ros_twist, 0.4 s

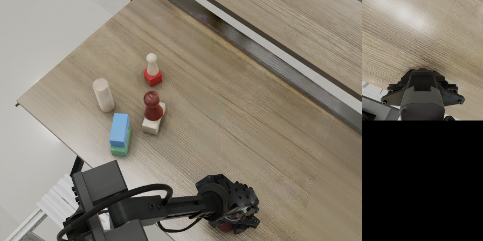R 195 -94 22, -3 1 -100, 45 -90 -2, 32. Camera 7 -146 833, 32 27 -91, 65 -76 0

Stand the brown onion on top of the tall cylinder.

twist: {linear: {x: 0.007, y: 0.155, z: 0.116}, angular: {x: 0.01, y: 0.01, z: 0.25}}
gripper: {position: 0.025}
